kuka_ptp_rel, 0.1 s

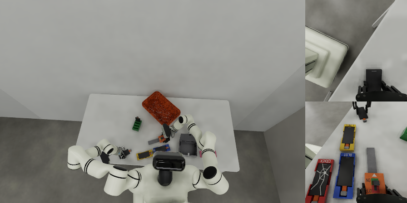R joints 62 111 -120 -36 79 69 -88, 345 -20 17, -12 41 -91, 96 29 0, 48. L joints -23 -64 156 99 -65 -36 -166, 222 288 19, 10 -15 -98, 86 51 1, 40. Camera -90 48 1405, 48 1 -87, 0 -100 -1

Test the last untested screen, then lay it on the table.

R: GRIP(35.6)
L: PTP_REL {A1 0.03, A2 0.10, A3 -0.03, A4 0.10, A5 -0.04, A6 0.00, A7 0.06}
L: GRIP(28.5)
